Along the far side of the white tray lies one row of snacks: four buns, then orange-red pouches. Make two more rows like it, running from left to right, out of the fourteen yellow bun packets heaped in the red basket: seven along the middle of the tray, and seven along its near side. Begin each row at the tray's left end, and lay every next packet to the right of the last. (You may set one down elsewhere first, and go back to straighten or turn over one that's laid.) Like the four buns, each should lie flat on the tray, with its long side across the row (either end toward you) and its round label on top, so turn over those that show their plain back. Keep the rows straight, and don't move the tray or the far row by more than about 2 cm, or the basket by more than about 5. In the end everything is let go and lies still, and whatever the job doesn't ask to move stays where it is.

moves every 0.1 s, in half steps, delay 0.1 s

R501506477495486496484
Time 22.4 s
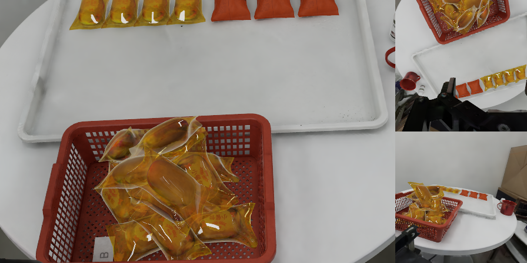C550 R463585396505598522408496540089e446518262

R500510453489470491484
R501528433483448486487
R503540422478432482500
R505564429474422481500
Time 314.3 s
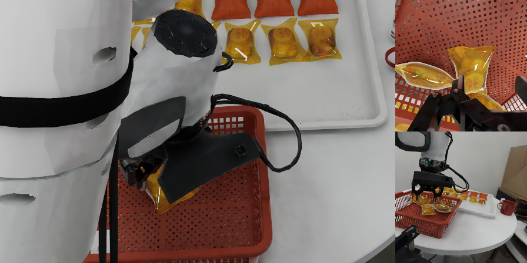C550 R462693388476596516416488447068e481535328

hold
hold
hold
hold
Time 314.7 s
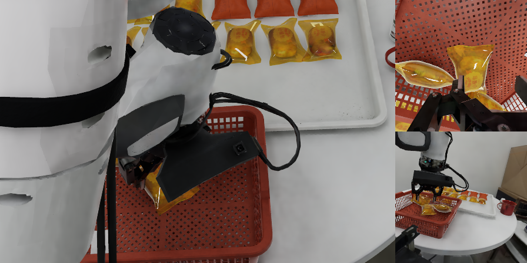C550 R461693388476596516416488447068e481535328

hold
hold
R495502506496500489508
R487494515495500481508
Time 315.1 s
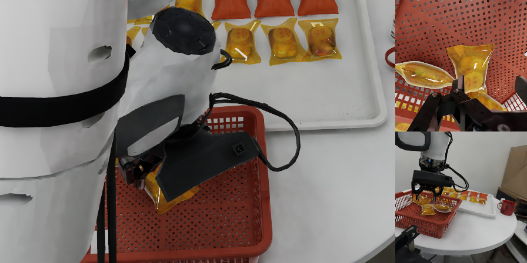C550 R462693388477596516416488448069e479535328

R478492521492500472506
R470480530494500469500
R473476527498500475500
R476488519495500475500
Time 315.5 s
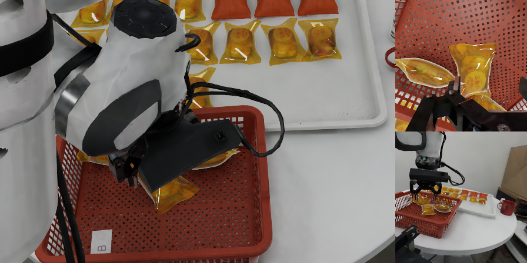C550 R459693391489599512415497448077e464533332

R484498513493500474500
R492498519494502469500
R486510520491502464500
R480510530490500458500
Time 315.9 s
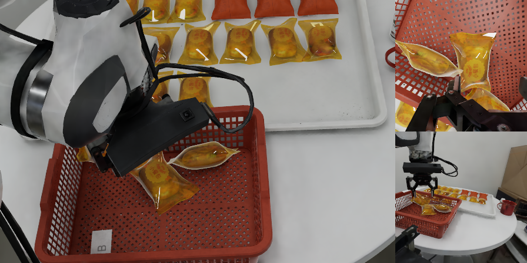C550 R456690394502600510415507448077e444532331

R489514529494500464500
R494536539491500448500
R507540535493500455500
R508558546489500439500
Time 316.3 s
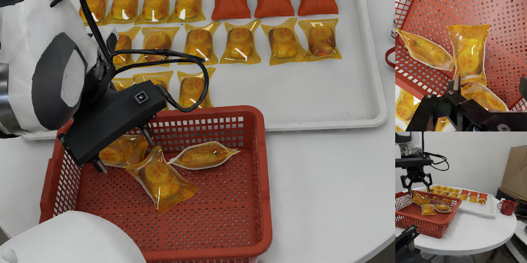C550 R450689396518598505416518449077e423536328

R527578543491498448500
R545596540495496459500
R561606530499496473500
R573608519498498483500
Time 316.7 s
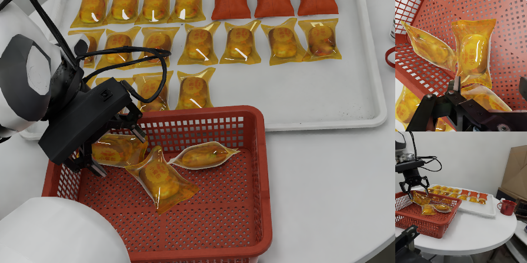C550 R449697399538593501421532448077e404548328

R557588516501498493500e505576566
R540568515e515554554
R522546511502498501460
R509530508502498501460
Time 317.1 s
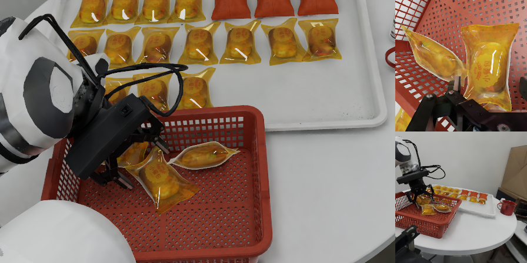C550 R456706400543590500423536448075e402558335

R505522504502496501460
R503522500500496500460
R504520498500496500460
R505520497500496500460
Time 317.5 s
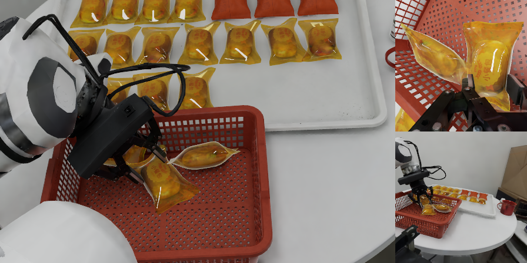C550 R456707401542591500423536448045e402559335

R505518497500496500460
R505516494500496500460
R505516494500498500460
R504514493
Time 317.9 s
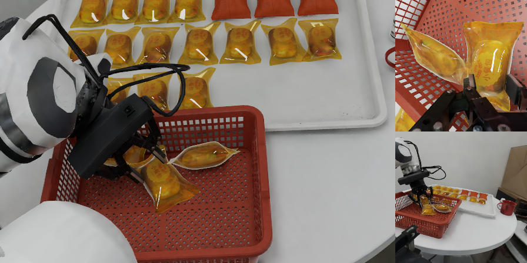C550 R456707401542591500423536448044e402559335

R505514491
R505512491
R503504487
R503494484
R499462486
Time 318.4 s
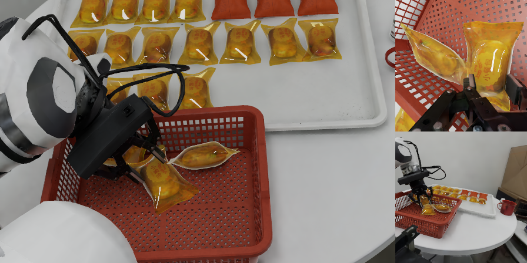C550 R456706401543591500423537448044e402558335

R495430488
R490400487
R484384484
R485416480496498505490
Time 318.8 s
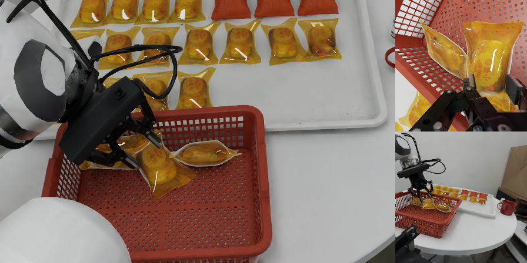C550 R455696403544590502424539448044e401554330

R491454477495498506490
R499488473495498506490
R508506478
R511510483
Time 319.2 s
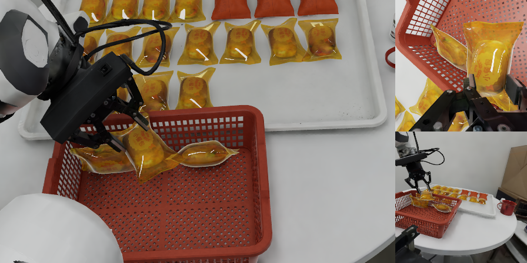C550 R453687402542591502423537448044e403546324

R510508488
R506508492
R503506497
R500504503
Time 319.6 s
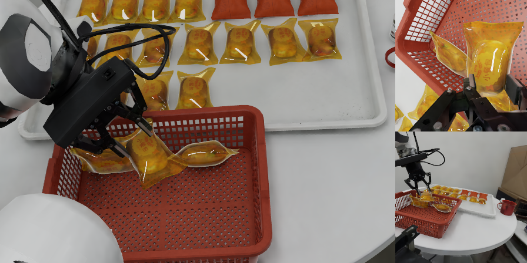C550 R454688400543590500423537448044e403545324

R498502506
R498500506
R496500505
R497500503
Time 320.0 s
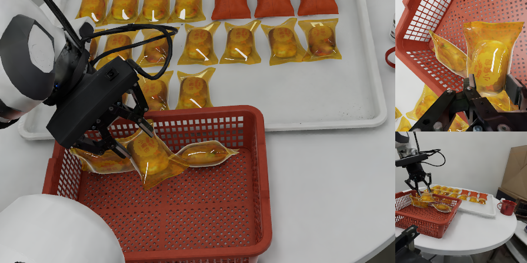C550 R454688400542591500423536447044e404545325

hold
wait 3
R510472513501506498490
R519442527503510500490
R542410556504522501490
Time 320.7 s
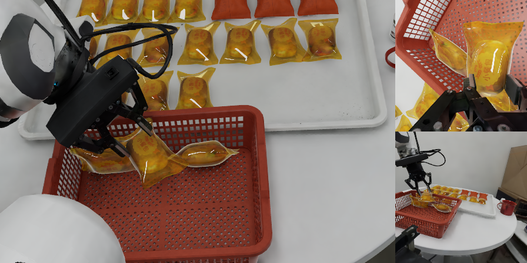C550 R455687401542591501423536447044e405545325

R558388577504530501490
R573398603506538502490
R585418620506540502490
R597452633504542501490
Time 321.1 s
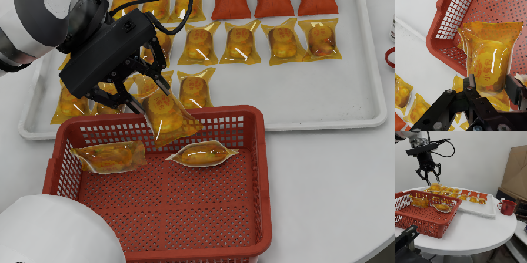C550 R464674412540592499417536459044e410542326

R602478640504544498490e551568607
R600514646504546498490e550600622
R594544646504546495490
R574598627502548494490
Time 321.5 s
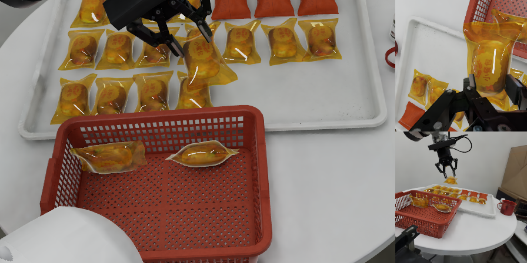C550 R481666431536593496409535478043e421546338

R553642609501548493490
R526680579499542492490
R510698557498536493490
R497680534498524493490e520656563
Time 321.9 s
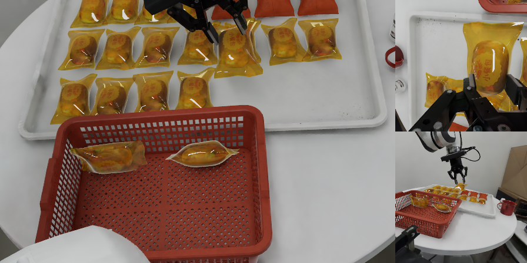C550 R493679444535593491406535499043e428562352

R493652520497514495490e518628544
R488610514497508497490
R488578514500506497490
R487556513
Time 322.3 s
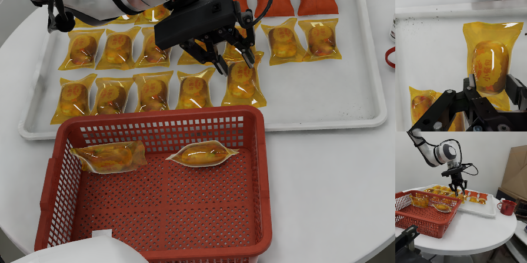C550 R495698446536592488407537504043e431577359

R484546510
R482540506498504499524
R482538503498504499524
R482536503498504499524
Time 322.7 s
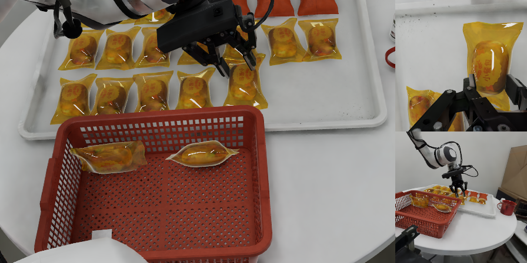C550 R495700447536592488407537505047e432580360

R482536500498504499517
R483536499498504499508
R484534497
R488524498
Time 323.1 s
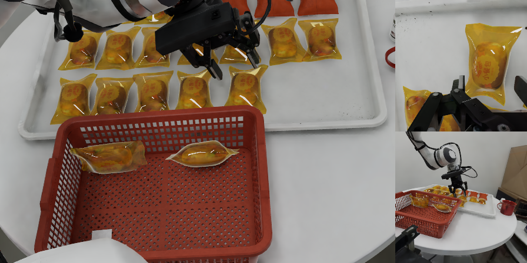C550 R494703448536592488407537505067e432581360

R494512498
hold
R498492499
R501488498
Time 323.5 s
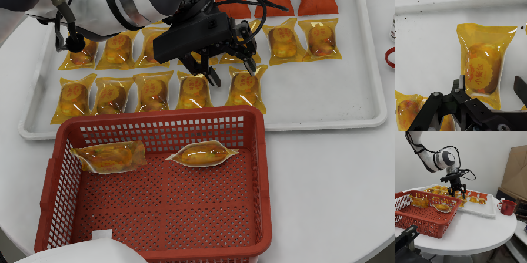C550 R493706448537592487408538506066e432585361

R503490497
R497482485
R490474471
R483446467
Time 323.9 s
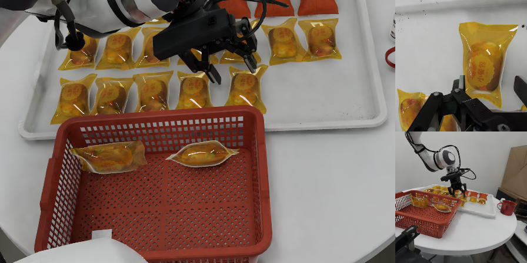C550 R493705448537592487408538506066e431584360

R476418467
R462394452503498503521
R450380432503496503521
R428394396505492504519
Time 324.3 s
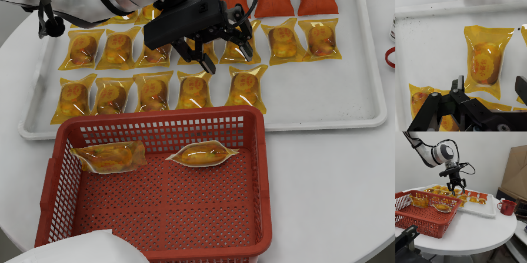C550 R491695447539591488409540507074e426577357

R413412367506488502510e438336396
R404446347506486502500e440348390
R403474336507486501500
R402502333507486501500
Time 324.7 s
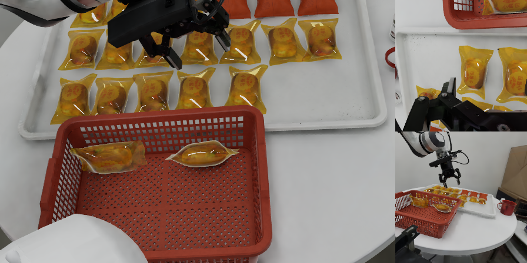C550 R480683435540591492409541506088e416561346

R407520337508486499500
R435544365506486499500
R464560397506488499500
R487546437504492501500
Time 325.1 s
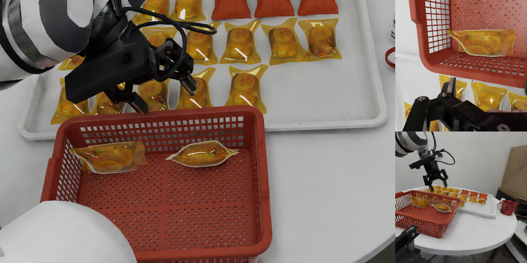C550 R467687415542591497409542502088e407552335

R500526466505494504500
R502508488505496504500
R500502497505496504500
R496502499505496504500
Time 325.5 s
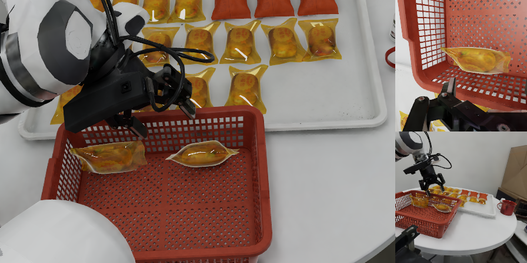C550 R467691409543590497410543501088e406553334

R494502498503496505500
R494502495502496504500
R494500492
R495496493
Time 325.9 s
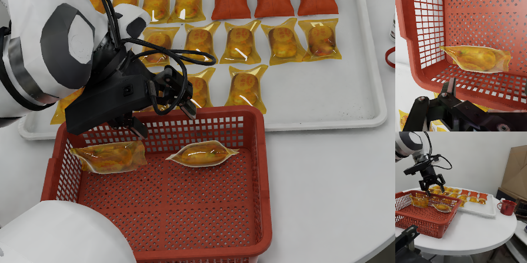C550 R467692410542591499409542502088e407552334

R495496496
R498496499
hold
hold
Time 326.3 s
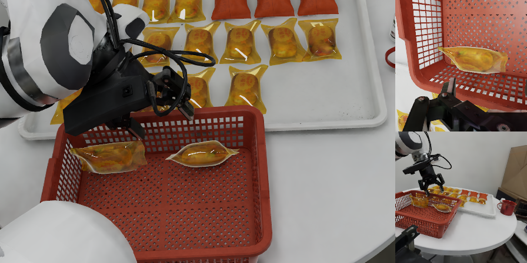C550 R466691409541591500409541501088e408551334

hold
hold
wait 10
R531504503
R560504506498496499500
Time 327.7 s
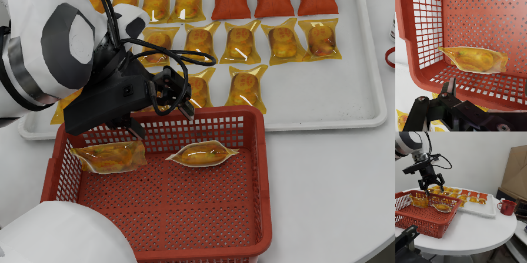C550 R466691409541591500409541500088e408551334

R559538507
R544570510
R519588511
R504596514
